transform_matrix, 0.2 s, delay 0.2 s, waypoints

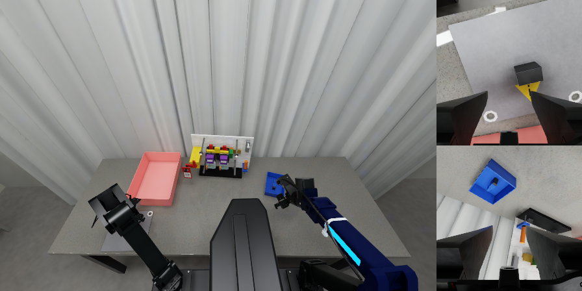R 310 -223 243, 62 9 -78, -36 91 -19, 44. L 255 522 72, 0 5 -100, 22 97 5, 60. Camera -105 74 996, 70 1 -72, -1 -100 -1
right matrix: -0.691 -0.364 0.625 0.310 -0.400 0.912 0.088 -0.223 -0.602 -0.189 -0.776 0.243; gripper: 0.044
left matrix: -0.976 0.220 0.004 0.255 0.220 0.974 0.053 0.522 0.008 0.052 -0.999 0.072; gripper: 0.060

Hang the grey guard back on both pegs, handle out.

right matrix: -0.692 -0.365 0.623 0.310 -0.401 0.912 0.090 -0.223 -0.601 -0.188 -0.777 0.243; gripper: 0.045
left matrix: -0.996 0.088 0.009 0.250 0.089 0.996 0.017 0.542 -0.007 0.018 -1.000 0.068; gripper: 0.061
